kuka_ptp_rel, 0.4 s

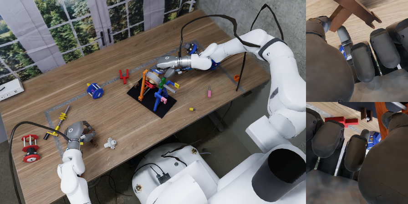R joints 34 -42 -147 -70 13 35 -38, 585 -111 94, 9 50 -86, -93 -27 -26, 27, tips -58 -136 235, -56 -171 236, -24 -130 145, -1 -129 144, 15 -131 138. L joints 72 47 -7 -99 27 -12 -19, 507 312 60, 8 -39 -92, 98 21 0, 13, tips -51 157 218, -52 179 219, -26 152 124, -7 162 127, 13 158 114. Camera -15 290 1093, 42 -27 -87, -54 -84 0

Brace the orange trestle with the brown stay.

R: GRIP(29.2)
L: PTP_REL {A1 -2.09, A2 -7.13, A3 0.20, A4 3.67, A5 -7.73, A6 0.91, A7 1.57}
L: GRIP(0.0)
